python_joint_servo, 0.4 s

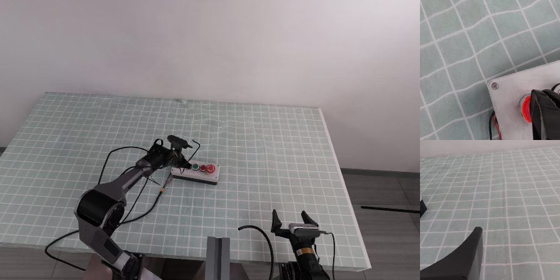R joints 3 -2 1 11 21 -2, 175 -270 135, 95 9 -31, 6 -99 -10, 100. L joints -23 98 -67 4 37 0, 385 146 95, 41 -16 -90, -40 -92 -1, 0. Camera -84 8 935, 57 2 -82, 6 -100 2
right.servo_j([0.059, -0.030, 0.021, 0.185, 0.361, -0.028])
right.gripper.move(0.100)
left.servo_j([-0.404, 1.702, -1.171, 0.074, 0.643, -0.008])
left.gripper.move(0.000)

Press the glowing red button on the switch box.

left.servo_j([-0.401, 1.666, -1.231, 0.061, 0.770, -0.002])
